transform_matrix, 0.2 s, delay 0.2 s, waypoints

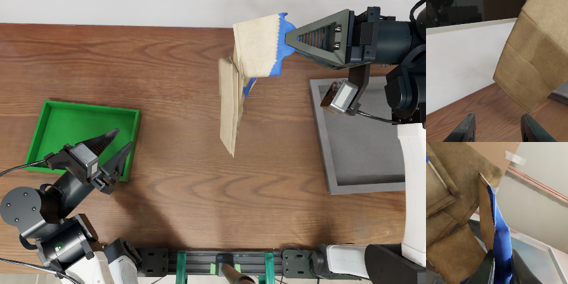R 309 -62 542, 2 100 0, -45 1 89, 11. L 229 215 342, 76 -65 2, -64 -76 -7, 35. Camera 43 51 885, 32 -2 -95, 1 -100 2
right matrix: -0.894 -0.447 0.025 0.309 0.022 0.011 1.000 -0.062 -0.447 0.894 0.000 0.542; gripper: 0.011
left matrix: -0.061 -0.644 0.763 0.229 -0.045 -0.762 -0.646 0.215 0.997 -0.073 0.018 0.342; gripper: 0.035

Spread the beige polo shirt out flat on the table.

right matrix: -0.898 -0.439 0.035 0.310 0.030 0.018 0.999 -0.062 -0.439 0.898 -0.003 0.542; gripper: 0.000
left matrix: -0.108 -0.747 0.656 0.282 -0.059 -0.654 -0.754 0.192 0.992 -0.120 0.026 0.316; gripper: 0.036
